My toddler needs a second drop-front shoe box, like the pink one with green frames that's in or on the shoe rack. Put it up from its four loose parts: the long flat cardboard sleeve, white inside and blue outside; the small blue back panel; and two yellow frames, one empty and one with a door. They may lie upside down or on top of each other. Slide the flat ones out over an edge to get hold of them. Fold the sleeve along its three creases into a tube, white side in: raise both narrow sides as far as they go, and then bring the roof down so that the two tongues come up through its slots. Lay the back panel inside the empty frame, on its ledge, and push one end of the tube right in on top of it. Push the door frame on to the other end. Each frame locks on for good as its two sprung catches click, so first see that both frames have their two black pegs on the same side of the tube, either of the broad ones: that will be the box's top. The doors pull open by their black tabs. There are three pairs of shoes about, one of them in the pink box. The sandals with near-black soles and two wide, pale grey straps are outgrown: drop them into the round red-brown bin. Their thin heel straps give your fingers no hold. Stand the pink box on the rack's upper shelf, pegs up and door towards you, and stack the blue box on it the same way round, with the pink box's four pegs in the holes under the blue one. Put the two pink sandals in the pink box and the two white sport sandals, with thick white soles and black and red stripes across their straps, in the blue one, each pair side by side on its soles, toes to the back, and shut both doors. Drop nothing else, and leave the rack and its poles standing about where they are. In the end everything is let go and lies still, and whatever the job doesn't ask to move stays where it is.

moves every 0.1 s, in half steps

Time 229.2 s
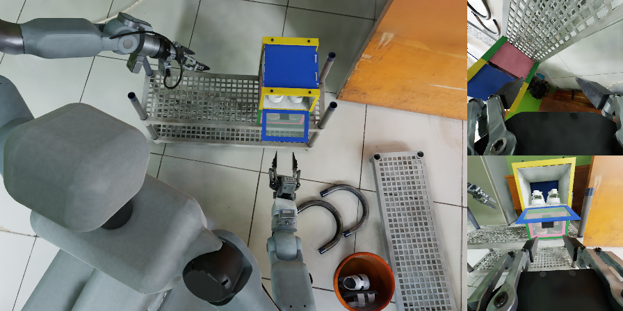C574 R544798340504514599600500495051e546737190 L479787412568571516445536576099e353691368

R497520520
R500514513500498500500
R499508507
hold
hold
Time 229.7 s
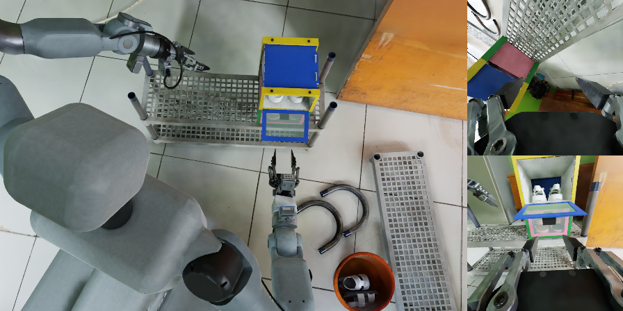C574 R544801342503513599600500497051e545741192 L479787412568571516445536576099e353691368

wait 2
R502494512
R502488526
R500472534
R499462537
R501448522
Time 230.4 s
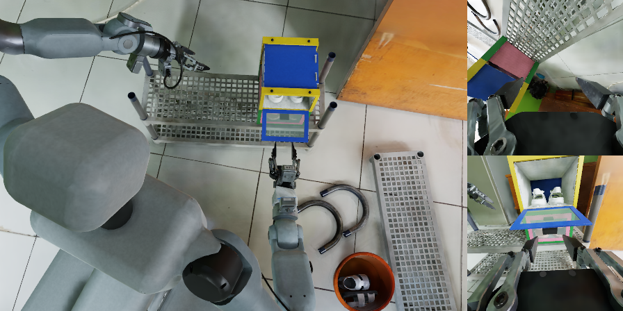C574 R544796348503514599600501497051e547742194 L479787412568571516445536576099e353691368

R503436510
R498428501
R496422497
R497420506e510470488
R496424518e505484493
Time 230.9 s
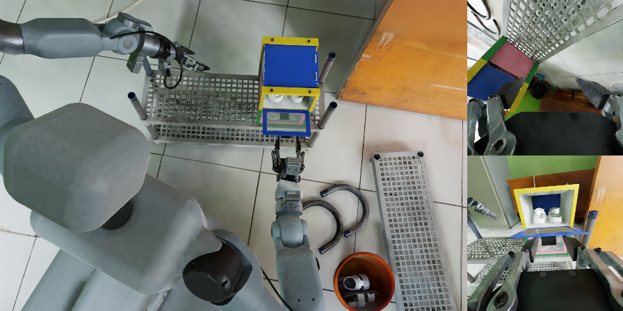C574 R545780349503515599600500497051e551734193 L479787412568571516445536576099e353691368

R497428533
R498432542
R499438553
R501446556
R500460555
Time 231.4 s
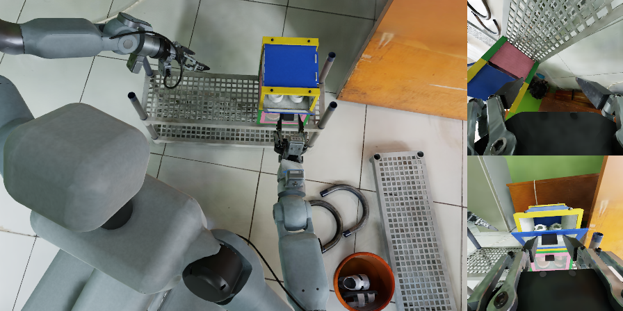C574 R545767361503514599600500497051e554737198 L479787412568571516445536576099e353691368

R500470550
R500480538
R503488528
R503494519
R501494515e492520511
